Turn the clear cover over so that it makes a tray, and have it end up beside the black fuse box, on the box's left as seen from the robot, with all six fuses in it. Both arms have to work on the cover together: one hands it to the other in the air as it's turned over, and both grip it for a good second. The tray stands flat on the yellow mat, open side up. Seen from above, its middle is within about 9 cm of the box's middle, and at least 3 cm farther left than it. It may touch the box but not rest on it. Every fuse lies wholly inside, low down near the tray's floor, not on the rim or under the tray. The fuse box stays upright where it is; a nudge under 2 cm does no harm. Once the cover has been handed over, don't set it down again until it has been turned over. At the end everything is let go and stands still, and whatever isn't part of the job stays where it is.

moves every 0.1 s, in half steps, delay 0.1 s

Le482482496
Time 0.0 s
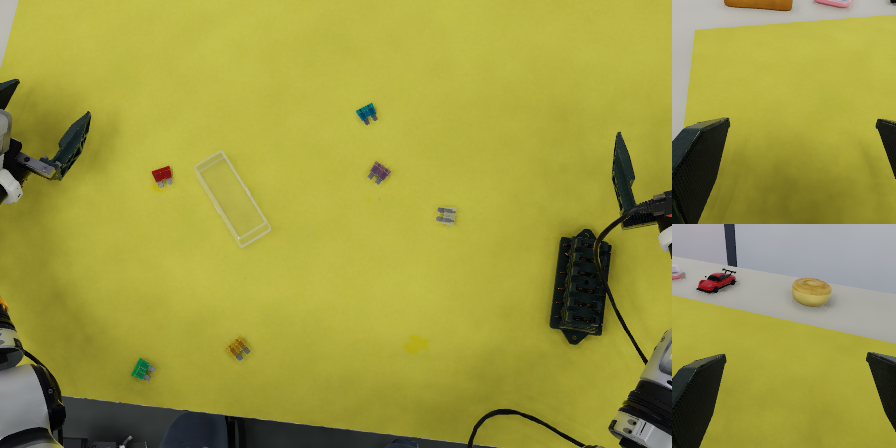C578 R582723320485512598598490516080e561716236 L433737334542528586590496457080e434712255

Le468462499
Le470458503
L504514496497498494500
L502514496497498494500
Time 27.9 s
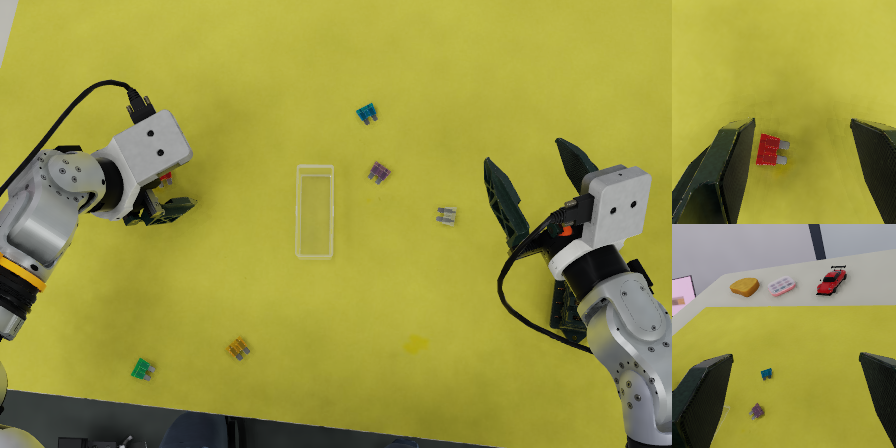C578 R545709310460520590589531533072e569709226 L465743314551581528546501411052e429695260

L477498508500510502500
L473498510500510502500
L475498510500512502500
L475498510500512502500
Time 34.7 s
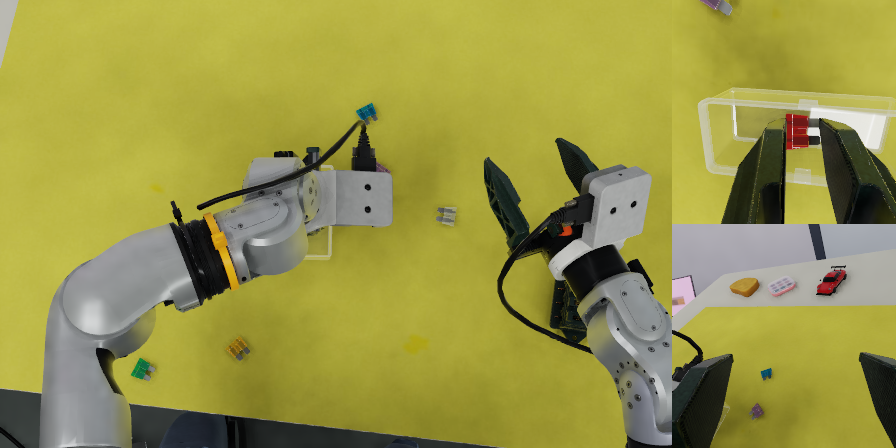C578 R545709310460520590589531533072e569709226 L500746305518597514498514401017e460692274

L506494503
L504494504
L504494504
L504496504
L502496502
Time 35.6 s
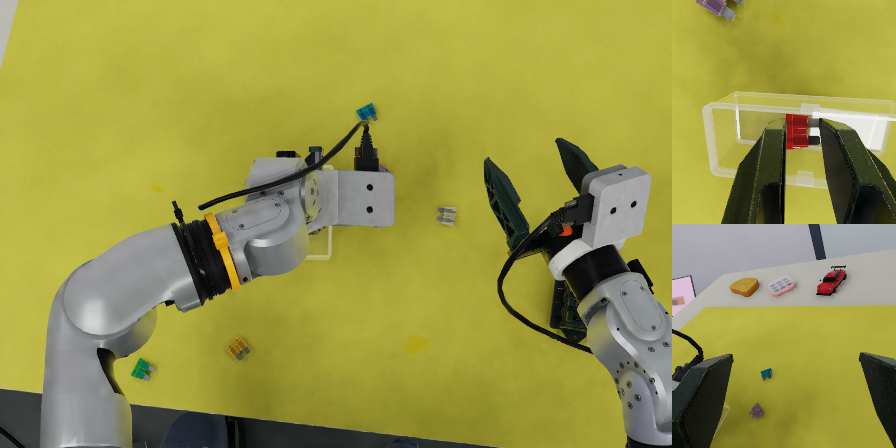C578 R546709310460520590589531533072e569709226 L500745305518597514498515401017e460691274

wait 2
L500478500500500500515
L500458500500500500515
L495442494498502500512
L493442489
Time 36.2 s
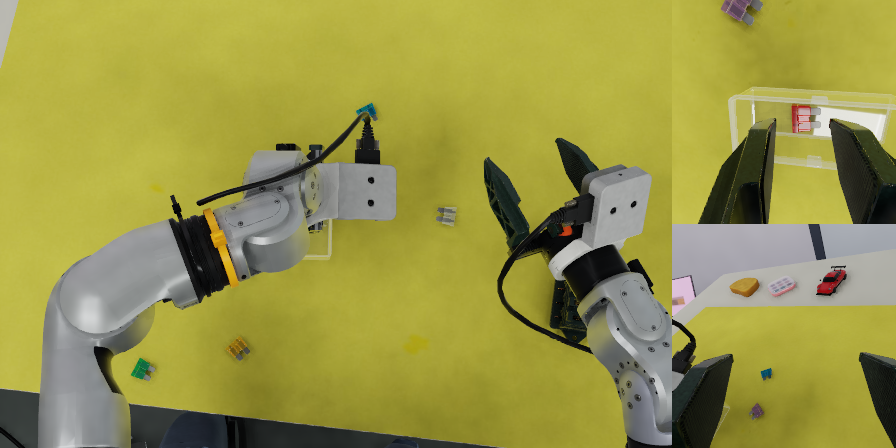C578 R546709310460520590589531533072e569709226 L500740306518597516497517401030e459689274

L478462474493506495500
L464486461491510491500
L451504448489516487500
L451514440487520485500
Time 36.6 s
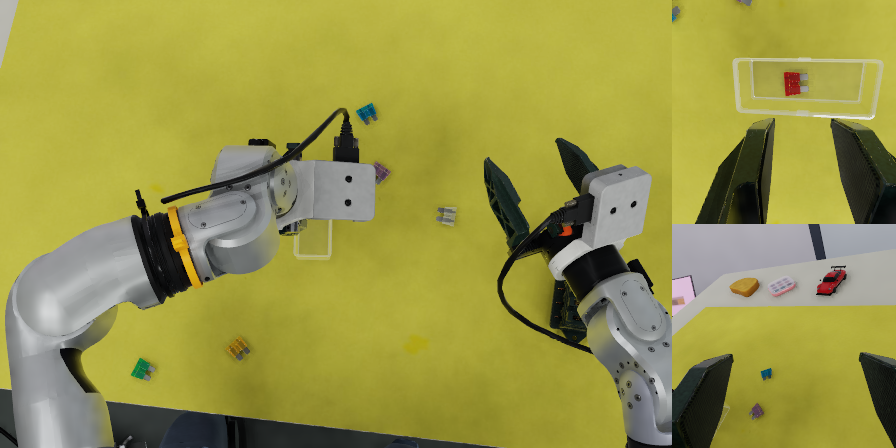C578 R546709310460520590589531533072e569709226 L493734302522597512494513401030e450685273

L451514442488522483500
L453514440488522483500
L453514440490524481500
L454514440488522483500
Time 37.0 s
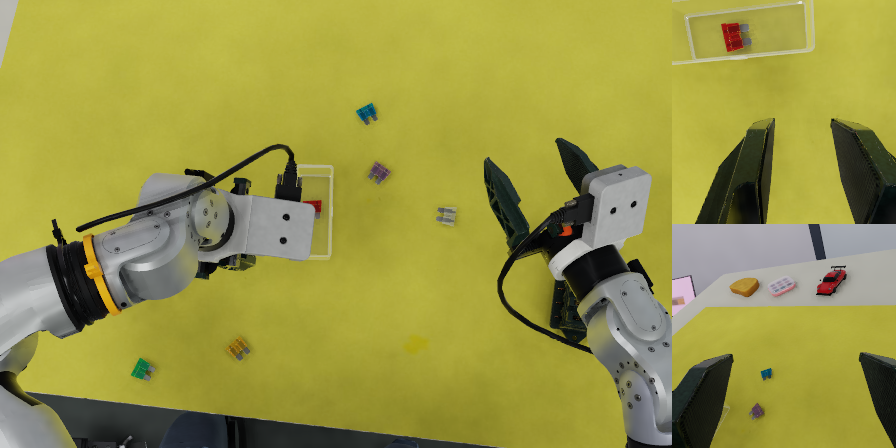C578 R546709310460520590589531533072e569709226 L484736294530595505486509401030e437686267

L452512438488522481500
L452512438488524481500
L451512440488522481500
L454510440490524481500
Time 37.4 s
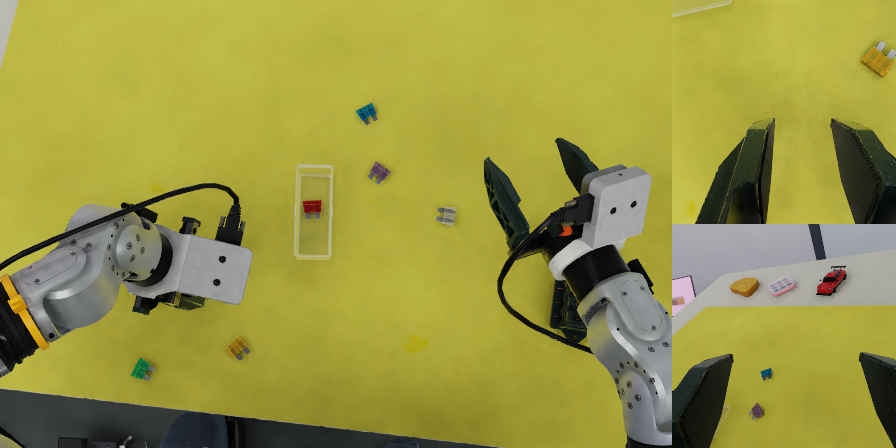C578 R546709310460520590589531533072e569709226 L472739284540592494474505404030e424686256

L453512442490522481500
L453510446490520483500
L471506462491514487500
L473506468493512489500
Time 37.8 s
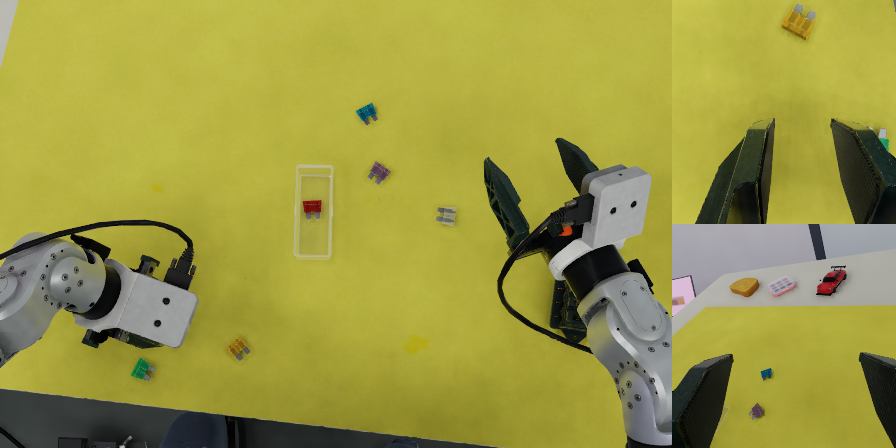C578 R546709310460520590589531533072e569709226 L464741275546587485463504407030e419684248

L473510468491510491500
L469510467491506493500
L475510470492506495500
L480508474492504495500
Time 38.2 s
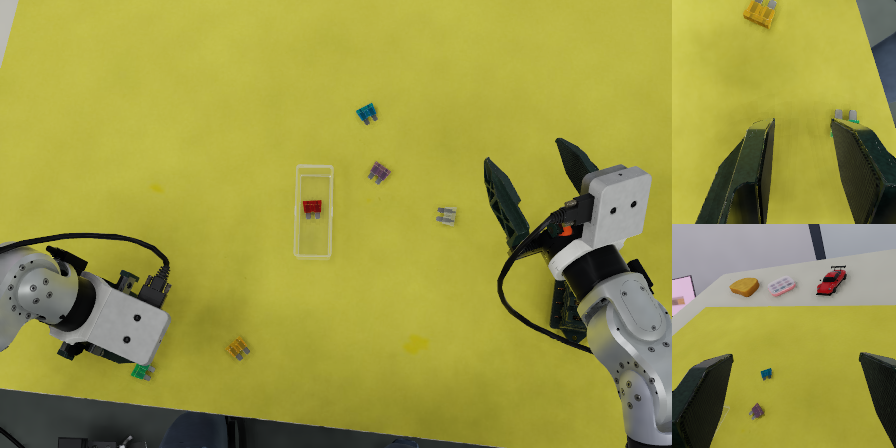C578 R546709310460520590589531533072e569709226 L460741272549585481458504409030e418683245

L482510478492502495500
L482508478492500497500
L482508480494500497500
L482508478494502497500
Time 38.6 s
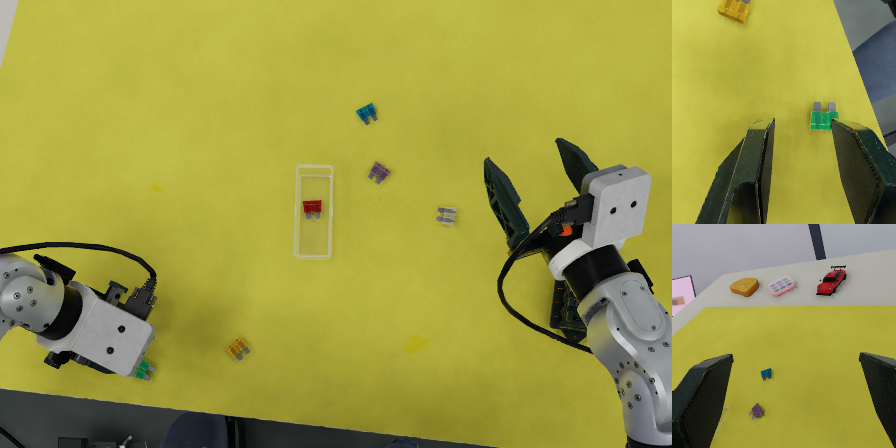C578 R546709310460520590589531533072e569709226 L458742270550583478455504411030e417683244

L484508479492502497500
L488506483492500499500
L493506487494496499500
L497506488494496499500
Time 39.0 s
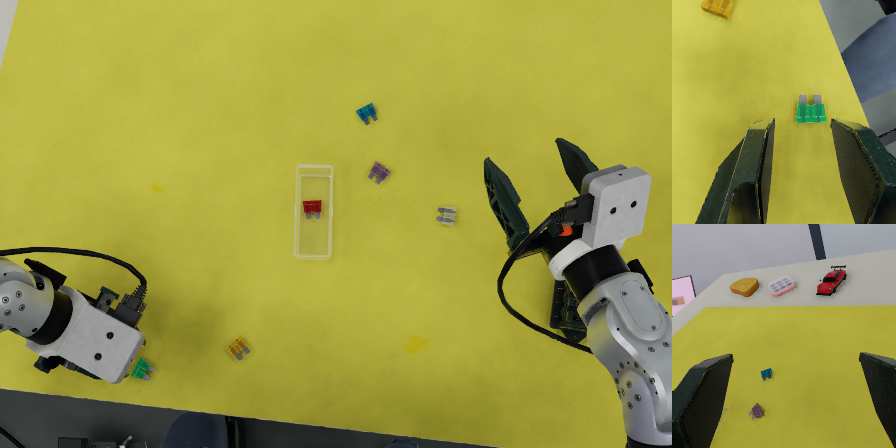C578 R546709310460520590589531533072e569709226 L456742268551583476453504412030e417683243

L497506488494496499500
L497506490494496501500
L497504492494496501500
L500502496
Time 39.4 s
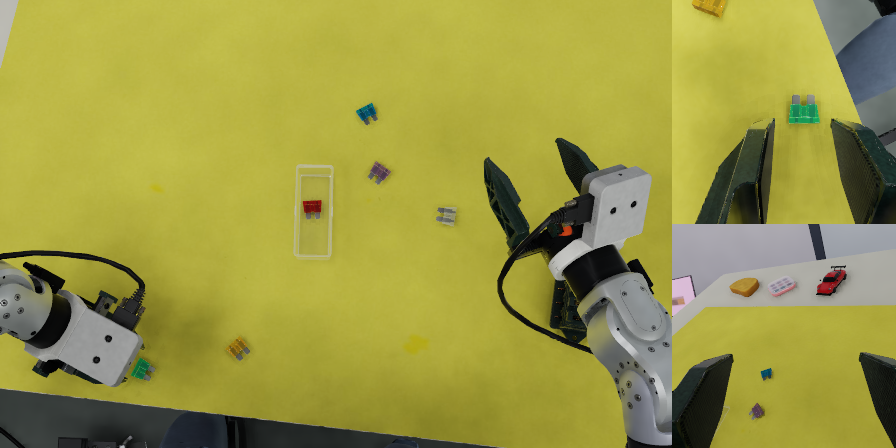C578 R546709310460520590589531533072e569709226 L456743267551582475454502411030e417683243

L500500496
hold
hold
hold
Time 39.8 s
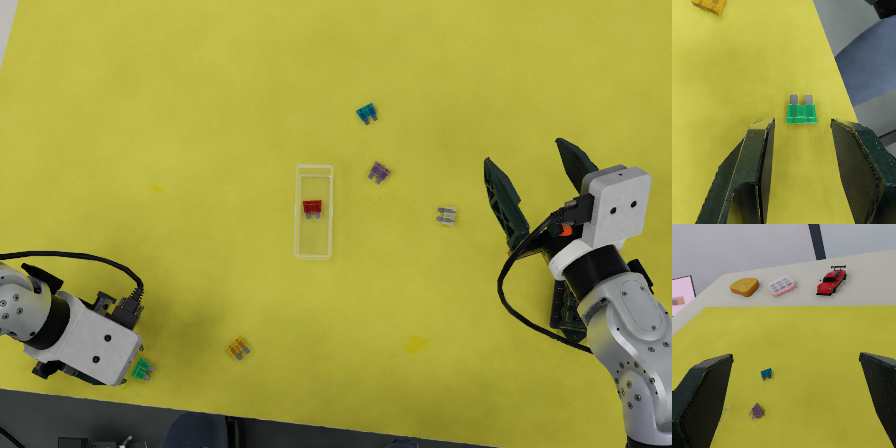C578 R546709310460520590589531533072e569709226 L455743267551582475455501411030e417683243

hold
L502508498500500500505
L504512496500500500505
L504516496
L504518496
